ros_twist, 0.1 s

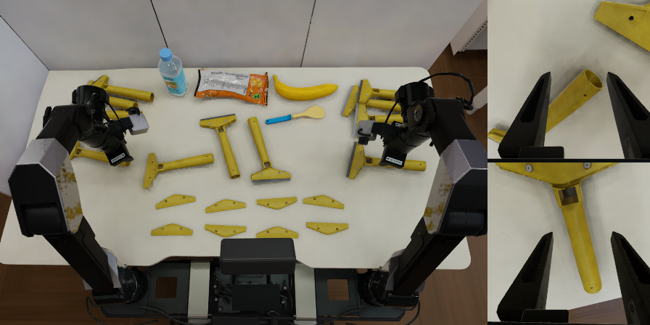R 327 -341 65, 9 3 -100, 94 -34 7, 51. L 342 336 55, 17 -11 -98, -88 -47 -10, 51. Camera -3 2 857, 36 2 -93, 1 -100 -2

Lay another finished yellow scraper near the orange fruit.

right_twist: {linear: {x: 0.013, y: 0.158, z: 0.004}, angular: {x: 0.36, y: -0.43, z: -1.23}}
right_gripper: {position: 0.052}
left_twist: {linear: {x: -0.002, y: -0.290, z: 0.001}, angular: {x: -0.09, y: -0.07, z: 1.59}}
left_gripper: {position: 0.052}
